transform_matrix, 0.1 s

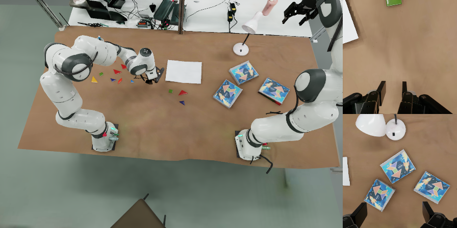R 547 -582 518, 0 5 -100, -3 -100 -5, 87. L 415 212 59, 0 1 -100, -94 35 0, 31. Camera -209 18 1172, 31 2 -95, 6 -100 0
right matrix: 1.000 -0.026 0.004 0.547 -0.026 -0.999 0.047 -0.582 0.003 -0.047 -0.999 0.518; gripper: 0.087
left matrix: -0.347 -0.938 0.004 0.415 -0.938 0.347 0.009 0.212 -0.010 0.000 -1.000 0.059; gripper: 0.031

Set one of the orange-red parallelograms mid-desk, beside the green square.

left matrix: -0.299 -0.954 0.000 0.447 -0.954 0.299 -0.001 0.274 0.001 -0.001 -1.000 0.060
